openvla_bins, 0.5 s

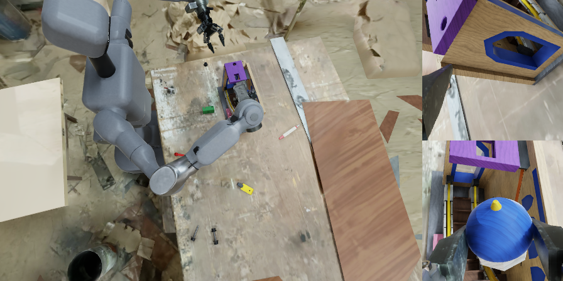R 156 -223 882, 10 -45 89, 90 -34 -28, 51. L 42 -502 1023, 44 85 29, -61 4 79, 87. Camera 1088, 1 -26 -96

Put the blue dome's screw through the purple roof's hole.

122 77 131 150 103 130 28 128 128 128 128 128 128 252
